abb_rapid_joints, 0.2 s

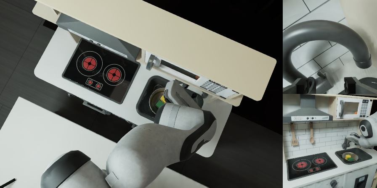R joints -15 8 -6 -143 146 144 -83, 504 -166 69, 88 1 -48, -25 -84 -47, 47. Camera 273 -68 1055, 14 6 -99, 43 -90 0
MoveAbsJ [-15.4,8.0,-5.6,-142.6,145.8,144.4,-83.3], vmax, fine, tool0;
g_MoveTo 46.6;

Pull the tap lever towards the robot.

MoveAbsJ [-15.5,8.7,-5.7,-142.2,146.7,144.0,-84.4], vmax, fine, tool0;
g_MoveTo 46.5;
